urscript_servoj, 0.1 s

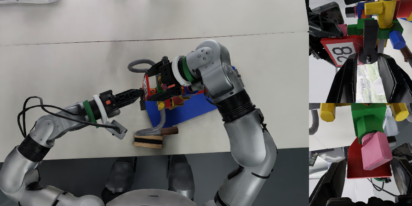R joints -125 -42 108 38 -93 -19 -83, 303 14 261, -20 71 -67, -98 -17 12, 52. L joints -49 76 -35 -15 10 -30 -15, 292 44 232, 42 -88 -23, -3 24 -97, 22. Camera 176 -7 862, 15 2 -99, 3 -100 -1
servoj([-2.1816, -0.7413, 1.8773, 0.6611, -1.6236, -0.3400, -1.4516]) # right
rq_move(92) # right
servoj([-0.8617, 1.3307, -0.6157, -0.2536, 0.1689, -0.5300, -0.2704]) # left
rq_move(185) # left

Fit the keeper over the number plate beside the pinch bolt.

servoj([-2.1808, -0.7337, 1.8787, 0.6735, -1.6254, -0.3400, -1.4600]) # right
rq_move(223) # right
servoj([-0.8482, 1.3434, -0.6107, -0.2569, 0.1706, -0.5388, -0.2581]) # left
rq_move(255) # left
